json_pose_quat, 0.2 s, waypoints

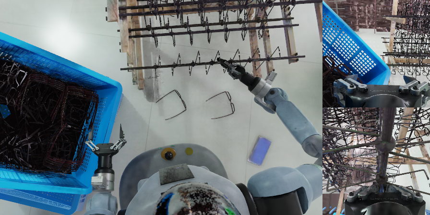R 490 -305 462, 75 66 -2, -2 -1 -100, 9. L 302 205 558, 95 -16 -27, -17 -99 0, 104. Camera 171 21 1525, 15 -3 -99, -21 -98 0
{"right": {"position": [0.490, -0.305, 0.462], "rotation": [0.640, -0.648, 0.296, -0.288], "gripper": 0.009}, "left": {"position": [0.302, 0.205, 0.558], "rotation": [0.052, 0.793, -0.066, 0.604], "gripper": 0.104}}

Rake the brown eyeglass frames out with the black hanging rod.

{"right": {"position": [0.493, -0.302, 0.470], "rotation": [0.645, -0.643, 0.292, -0.292], "gripper": 0.000}}
